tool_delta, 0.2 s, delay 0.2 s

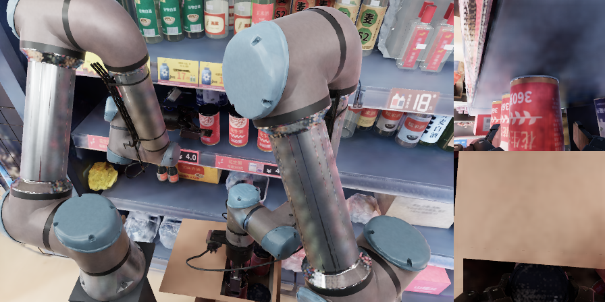R 30 860 387, -3 97 -24, 17 24 96, 66. L -58 609 797, 92 34 20, -22 0 98, 88. Camera 373, 0 67 74, 100 0 0

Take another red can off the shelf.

R501500504501501500514 L499500512
